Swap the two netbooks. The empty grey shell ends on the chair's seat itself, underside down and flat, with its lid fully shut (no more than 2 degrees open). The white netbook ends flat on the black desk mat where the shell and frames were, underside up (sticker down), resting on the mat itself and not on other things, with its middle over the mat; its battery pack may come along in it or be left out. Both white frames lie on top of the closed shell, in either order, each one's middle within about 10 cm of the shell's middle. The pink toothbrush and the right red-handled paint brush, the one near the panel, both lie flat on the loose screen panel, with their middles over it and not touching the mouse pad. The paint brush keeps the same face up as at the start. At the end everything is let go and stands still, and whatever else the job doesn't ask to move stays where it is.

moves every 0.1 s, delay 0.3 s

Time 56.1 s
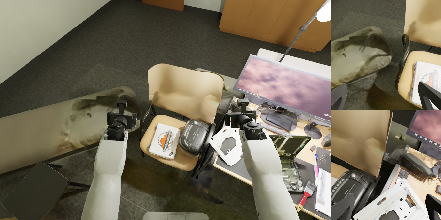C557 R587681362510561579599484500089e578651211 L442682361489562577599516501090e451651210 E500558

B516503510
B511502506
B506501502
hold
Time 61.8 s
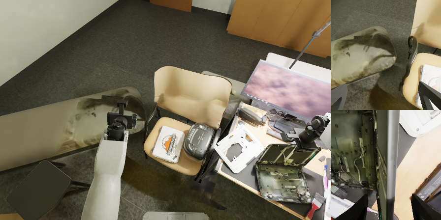C557 R662707323499600491507509599040e654607230 L445684361490562578599516500090e453653209 E500558

R500500500500500500492
R500500499500500500492
R500500499500500500492
R500499494504500500492
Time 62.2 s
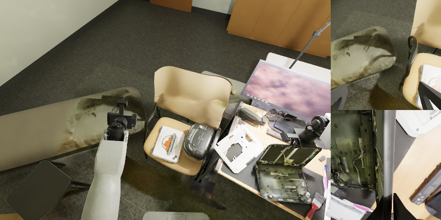C557 R662707324499600492507508599009e655606228 L445684361490562578599516500090e453653209 E500558

R499498489508500500492
R500500480511500499492
R500500480510500499492
R500500480510500499492
R501500482509500499492
R501502480510500499492
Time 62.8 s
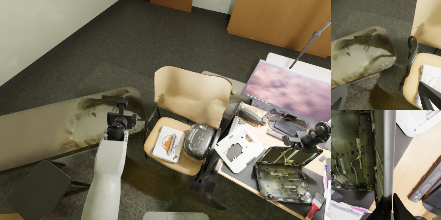C557 R662706320500600505507495600009e660602221 L445684361490562578599516500090e453653209 E500558

R501502482509500499492
R501503480510500499492
R499502482509500499492
R500504480511500499492
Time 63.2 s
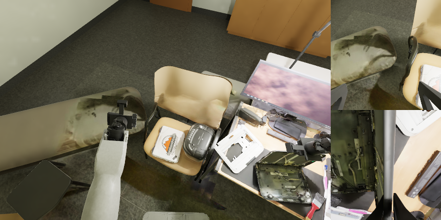C557 R661705314501598519507481598009e665594212 L445684361490562578599516500090e453653209 E500558

R500503482509500499492
R501505479511500499492
R500504482509500499492
R500506478511500499492
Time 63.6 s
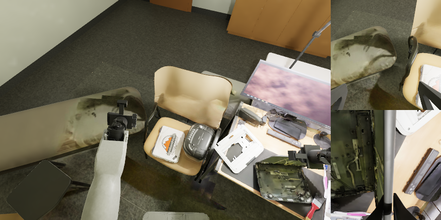C557 R661705309502595533507467594009e668587205 L445684361490562578599516500090e453653209 E500558

R499506481508500499492
R500508477511500499492
R499507481507500500492
R499511475511500499492
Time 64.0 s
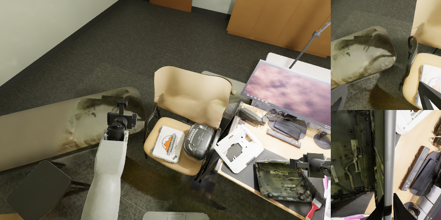C557 R661706304503588548506452588009e670582201 L445684361490562578599516500090e453653209 E500558

R498513470514500499492
R497516468516500499492
R496517470513500500492
R496513480509500501492
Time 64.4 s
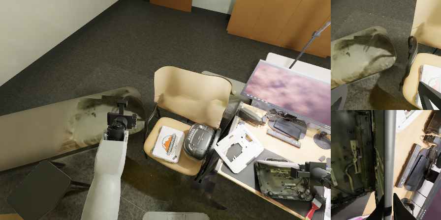C557 R661707299505577563505436577009e670581197 L445684361490562578599516500090e453653209 E500558

R496509486505500501492
R498498492
R499488494
R499475496
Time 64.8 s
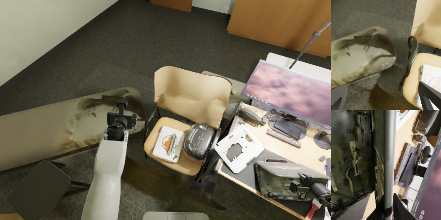C557 R660711291505566575504425566009e669583192 L445684361490562578599516500090e453653209 E500558

R501464500e516456519
R502463507502498498492
R502469507503498498492
R500483504
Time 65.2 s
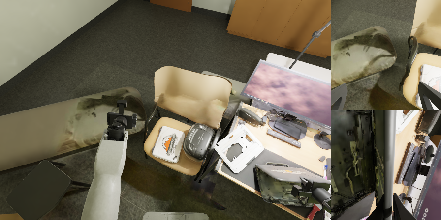C557 R659706286505570572507428569009e671576194 L445684361490562578599516500090e453653209 E500558

R499492502
R500497502
R499497503
R499497504
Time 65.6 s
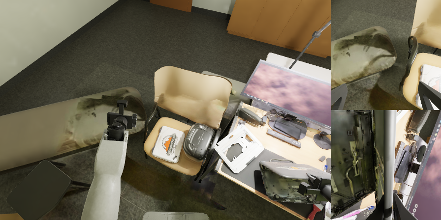C557 R660698288505568573504427568009e674566199 L445684361490562578599516500090e453653209 E500558

R499497504
R500496504
R500497504
R500498502
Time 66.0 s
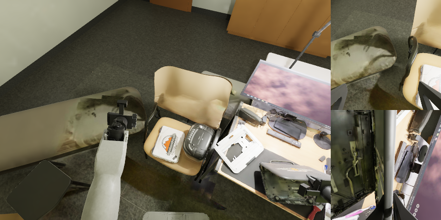C557 R659699287505568573505427568009e674566199 L445684361490562578599516500090e453653209 E500558

hold
hold
hold
hold
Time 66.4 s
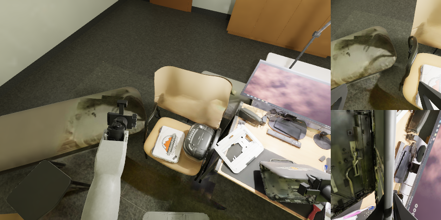C557 R659698288505567574505426567009e674566199 L445684361490562578599516500090e453653209 E500558

hold
R489496505500499500492 L502501498501499496500
R479493509500497500492 L503502497502498493500
R461486518500494501492 L506505494504496487495
R451480526501492501492 L510508490505496483495
R446477531502491501492 L513510488505495481493
R445477531503491501492 L513511487504495482500
R447478529502492500492 L512509489505495482494e517499487
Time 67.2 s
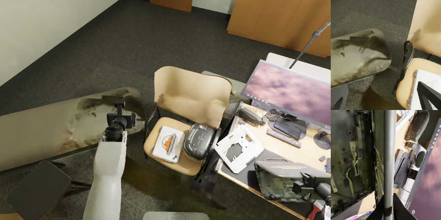C557 R647695292500569572500428569009e674567199 L445684360496559581600501504084e458653207 E500558

R445480527501492501492 L511508490506496481500e512499487
R445479528501492501492 L508509489505495482494
R445477530502492501492 L505509489504494483500
R445475531503492501492 L511510489504495482493e510498488
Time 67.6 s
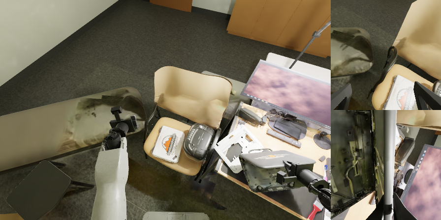C557 R627688302491569572491427568009e672573199 L451686357506552585596474509076e466653203 E500558

R444475531503492502492 L515509490505496481500e503498487
R444475531503492502492 L510510489505496482494
R444475531502492502492 L503510488505495483500
R444474532503492502492 L504510488505494482494e504498488
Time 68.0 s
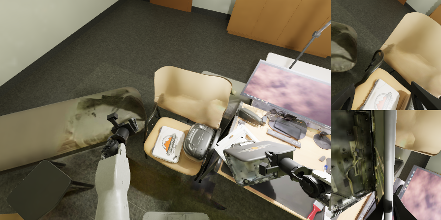C557 R607681312483569571483427566009e669584199 L455688353512544589585449513067e471652199 E500558

R443473532503491501492 L513510489505495481500e500498487
R442473533503491501492 L513511489504496483494
R441473533503490502492 L504510489504495484500
R440473534503489502492 L502508489505494482493e499498490
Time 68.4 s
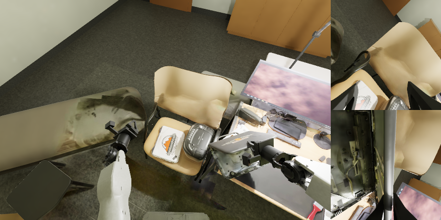C557 R587674321475568569476427564009e663598204 L458690350516533593568428514060e473652195 E500558

R440473534503489502492 L511508490505495481500e495499488
R442475535503489502492 L514511488504497483494
R441476535503488502492 L503512488504495485500
R441476534503488502492 L507515488504496485495e496499492
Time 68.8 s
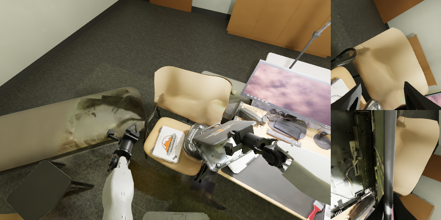C557 R567668331465568565468427560009e654611214 L461692347516521596547412512051e475651192 E500558

R443477533503488502492 L517519487503498485500e490500491
R443478533503487502492 L524526484501502488500
R442479533503487502492 L512531483500501491500
R442479533503486503492 L518536482500503493500e487501498
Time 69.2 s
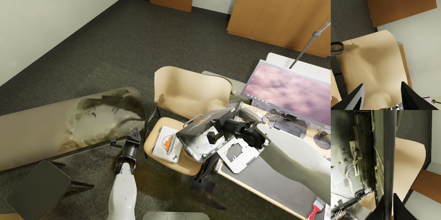C557 R546662342454567559460425553009e642621228 L466696343516512598526404507044e475651190 E500558

R441478533503486503492 L527540481499505494500e483502500
R442479532503486502492 L531544480499508496500
R441479532502486502492 L524547480498507497500
R446479529502487503492 L523542484498507498500
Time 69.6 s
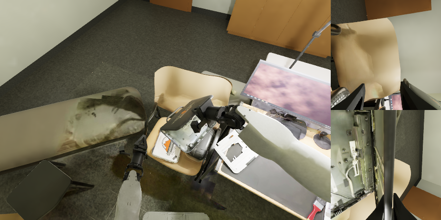C557 R525658353442564550452424543009e629626245 L476709336522509597515401506044e472651189 E500558

R452479526502489503492 L524533488499506498500e490503514
R465484518502492502492 L517521493500504499500e489503511
R476489512501495501492 L506514497500502500500
R486492505501497501492 L497507500
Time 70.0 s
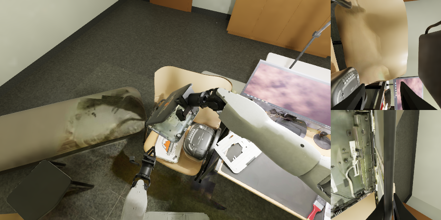C557 R507654364433562540447422533009e616627259 L486726328531510595511401507044e469651191 E500558

R493494502 L497502501
R496495501 L498499501
R497494501
R497494501
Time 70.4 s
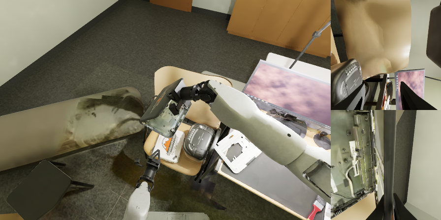C557 R502652367431562538446421530009e611626264 L488729327533510594511401507044e467652194 E500558

R496494501
R497495501
R497496500
R497498499
R498499499
hold
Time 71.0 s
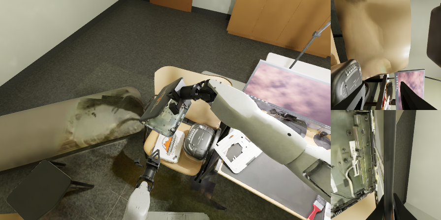C557 R501651367431562538446421530009e611626265 L488729327533510594511401507044e467652194 E500558

R499507500e500507500 L500507500e500507501
R500514500e500514500 L500514500e500514501
R500520500e500520500 L500520500e500520501
R500524499e500523500 L500523500e500523500
R500525499e500524500 L500524500e500523501
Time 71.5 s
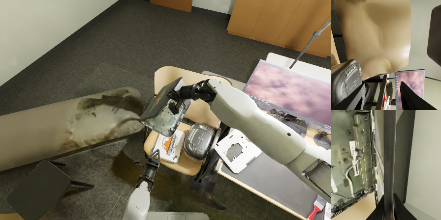C557 R501652367431561538446421529009e611628265 L488730327533510594511401507044e467654194 E500558

R500525499e500524500 L500523500e500523501
R501524500e500523500 L500523500e500523500
R500524499e500523500 L500523500e500523501
R500524499e500523500 L500523501e500523501
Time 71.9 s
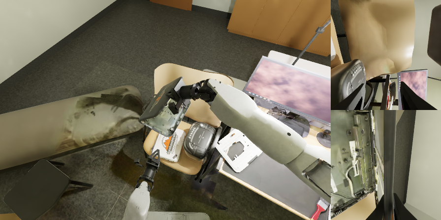C557 R502651367431561539447421530009e611627265 L488730328534510594511401507044e467652195 E500558

R501524500e500523500 L500523500e500523500
R501524500e500523500 L500522501e500523500
R501524500e500523500 L500522501e500523500
R501523500e500523500 L501523500e500523500
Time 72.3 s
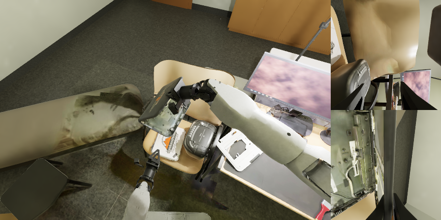C557 R495648369431561539447421530009e604624266 L482727330534510593511401506044e460649197 E500558

R501524500e500523500 L501523500e500523500
R501524500e500523500 L501523500e500523500
R501523500e500523500 L501523500e500523501
R501523500e500523500 L501523500e500523500
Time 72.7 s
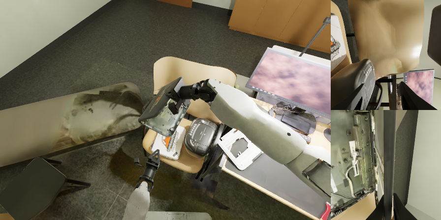C557 R501656368431561539447421530009e610631265 L487735328534510593511401506044e465657195 E500558

R501524500e500523500 L500523500e500523501
R501524500e500523500 L500523500e500523501
R501524500e500523500 L501523500e500523501
R501524500e500523500 L501522500e500523500
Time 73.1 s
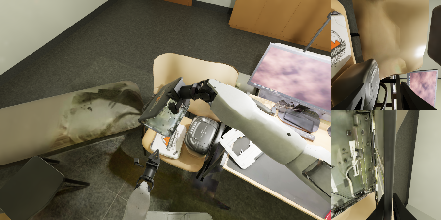C557 R497650373431561538447421530009e607625271 L484729333533510594511401507044e463651200 E500558

R501524500e500523500 L501522500e500523500
R500524500e500523500 L501523500e500523501
R501524500e500523500 L501523500e500523501
R501524500e500523500 L501523500e500523500
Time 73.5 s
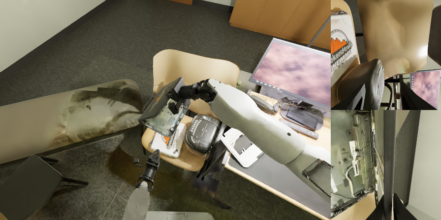C557 R500650370431561538447421530009e610625267 L487729330533510594511401507044e466651197 E500558

R501524500e500523500 L501523500e500523501
R500524500e500523500 L501523500e500523501
R500524500e500523500 L501522500e500523500
R501524500e500523500 L501522501e500523501
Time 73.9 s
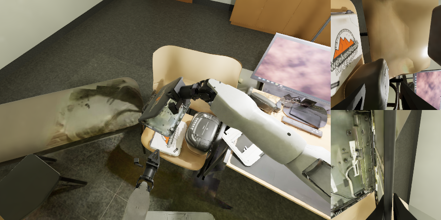C557 R502648370430561538446421529009e612624268 L489727330533510594511401507044e469650197 E500558

R500523500e500523500 L501523500e500523501
R501524500e500523500 L501523500e500523501
R501524500e500523500 L500523501e500523501
R500524500e500523500 L500523501e500523500
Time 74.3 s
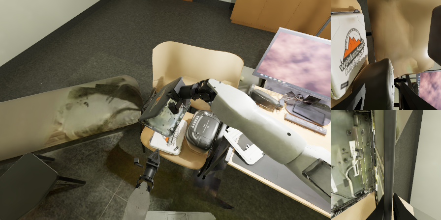C557 R502651367430561538446421529009e612626266 L489729327533510594511401507044e469652194 E500558

R500524500e500523500 L501523500e500523500
R500524500e500523500 L501523500e500523500
R500523500e500523500 L501522500e500523500
R500523500e500523500 L501522500e500523500
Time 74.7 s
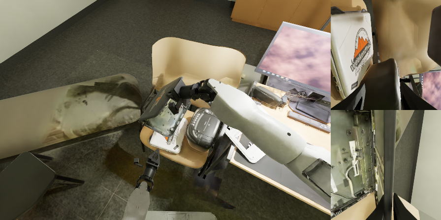C557 R499652363431561538446421529009e609627261 L485730323533510594511401507044e465653190 E500558

R500523500e500523500 L501523500e500523500
R500523500e500523500 L500523500e500523500
R500523500e500523500 L500523500e500523500
R500523500e500523500 L501523499e500523500
